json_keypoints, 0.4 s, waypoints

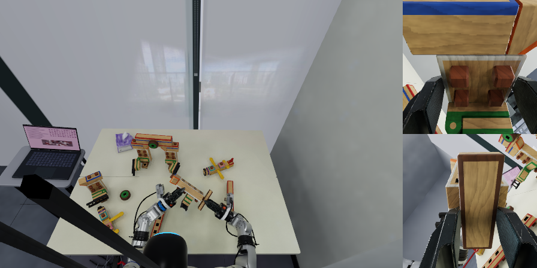R 310 -122 160, 45 83 33, 61 -1 -79, 31. L 357 -20 194, 50 -78 39, -61 1 79, 63. Camera -62 -68 1000, 68 -4 -73, -3 -100 2
{"right": {"points": [256.2, -221.6, 119.8, 294.2, -121.6, 179.9, 325.4, -122.2, 139.5]}, "left": {"points": [297.2, 73.3, 147.0, 331.3, -19.5, 226.8, 382.0, -20.4, 160.6]}}

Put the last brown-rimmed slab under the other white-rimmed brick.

{"right": {"points": [257.5, -219.8, 120.6, 305.2, -120.2, 168.5, 317.4, -120.4, 152.7]}, "left": {"points": [297.2, 73.2, 147.0, 343.8, -19.8, 210.4, 369.4, -20.3, 177.0]}}
